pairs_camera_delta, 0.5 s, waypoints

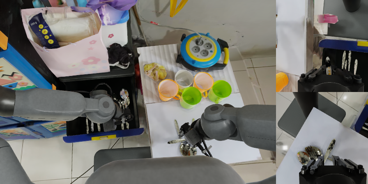R 182 197 899, -15 38 91, -60 -77 22, 23. L -44 115 976, 30 24 92, -94 26 24, 14. Camera 976, 0 -36 -93

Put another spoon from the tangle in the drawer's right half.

R: position x=-5 y=+2 z=-1 rotation rx=-4.4 ry=+9.2 rz=+24.3 | L: position x=+0 y=+0 z=+0 rotation rx=+0.0 ry=+0.0 rz=+0.0 grip=-14
